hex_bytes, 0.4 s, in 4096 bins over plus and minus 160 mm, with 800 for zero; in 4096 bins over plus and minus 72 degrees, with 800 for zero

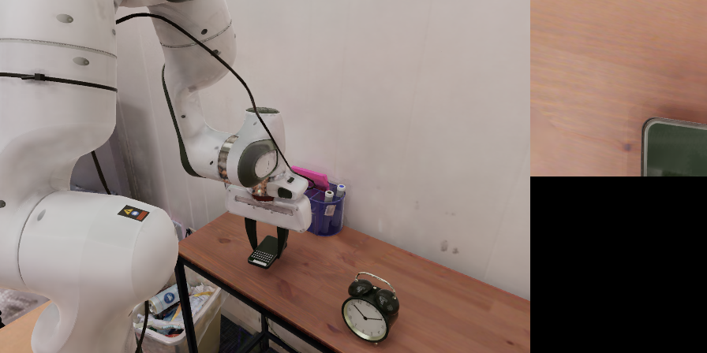R -10 600 734, 0 100 -1, 89 0 -46, 58. Camera 653, -1 48 88, 100 3 0

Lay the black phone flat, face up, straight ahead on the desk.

6CDA5F8037FB8028D975F
